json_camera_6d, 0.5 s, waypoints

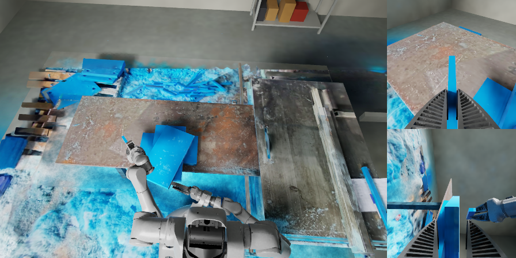R -119 347 1407, -91 -29 28, -7 -56 -83, 54. L -395 121 1443, -45 -17 88, 80 -51 31, 16. Camera 1459, 1 -53 -85
{"right": {"position": [-0.119, 0.347, 1.407], "rotation": [-0.399, 0.774, -0.492, -0.071, -0.560, -0.825], "gripper": 0.054}, "left": {"position": [-0.395, 0.121, 1.443], "rotation": [-0.392, -0.843, -0.369, 0.802, -0.510, 0.312], "gripper": 0.016}}

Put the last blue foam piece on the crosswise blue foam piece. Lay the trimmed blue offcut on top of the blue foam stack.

{"right": {"position": [-0.070, 0.368, 1.379], "rotation": [-0.440, 0.758, -0.481, -0.073, -0.564, -0.822], "gripper": 0.055}, "left": {"position": [-0.270, 0.105, 1.468], "rotation": [-0.112, -0.949, -0.295, 0.983, -0.150, 0.107], "gripper": 0.002}}
